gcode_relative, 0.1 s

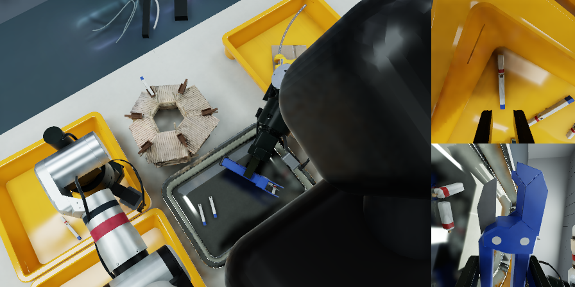R 222 -38 53, -41 84 -35, -16 32 94, 45. L 387 270 42, 0 0 -100, -48 88 0, 19. Camera 89 156 891, 28 -19 -94, -57 -82 0

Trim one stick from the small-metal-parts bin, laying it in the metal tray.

T1 G91 G1 X0.0 Y0.0 Z0.0 A0.0 B0.0 C0.0 S43.7
T2 G91 G1 X-0.1 Y-1.0 Z-4.1 A0.0 B-0.2 C0.0 S20.0
